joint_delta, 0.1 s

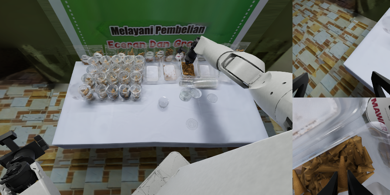R joints -29 -44 17 25 10 -23 49, 534 -746 84, 20 -4 -98, 32 -94 10, 14. L joints -3 11 0 -109 1 54 1, 603 280 307, 79 6 -61, -3 -99 -14, 89. Torso joints -532. Base. Head -43 60. Camera 183 3 912, 36 -33 -87, -68 -73 -1

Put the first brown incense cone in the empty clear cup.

R560469477608480441511495 L500500500500500500500499 B500500500 E500500
